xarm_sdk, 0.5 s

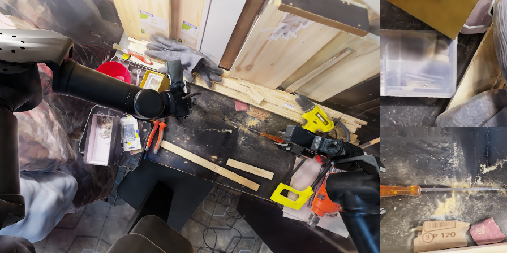R 470 -162 68, -8 28 -96, 96 28 0, 40. L 345 223 18, 4 8 -100, 71 -70 -2, 82. Camera 291 137 718, 1 0 -100, 61 -79 1
right.set_servo_cartesian([470.4, -162.3, 67.9, -179.9, -16.8, 106.1])
right.set_gripper_position(316)
left.set_servo_cartesian([344.6, 223.1, 18.0, -178.8, -4.9, 45.4])
left.set_gripper_position(653)

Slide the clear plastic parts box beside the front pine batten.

right.set_servo_cartesian([470.3, -162.2, 67.9, -180.0, -16.9, 106.0])
right.set_gripper_position(317)
left.set_servo_cartesian([343.4, 222.7, 15.3, -179.8, -5.3, 45.4])
left.set_gripper_position(461)
